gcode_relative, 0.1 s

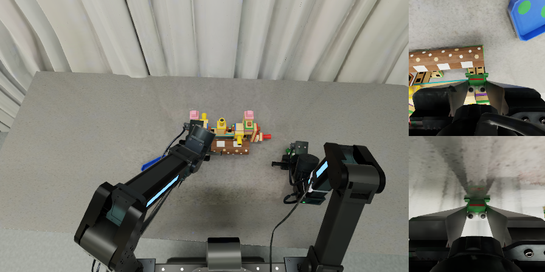R 400 -297 19, 76 -10 -64, 13 99 0, 28. L 384 73 157, 53 -1 -85, 10 99 5, 28. Camera 55 30 936, 43 1 -90, -1 -100 -2

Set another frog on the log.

T1 G91 G1 X0.0 Y0.0 Z0.0 A0.0 B0.0 C0.0 S0.0
T2 G91 G1 X1.0 Y-7.2 Z-11.9 A-0.1 B-1.9 C0.4 S0.0
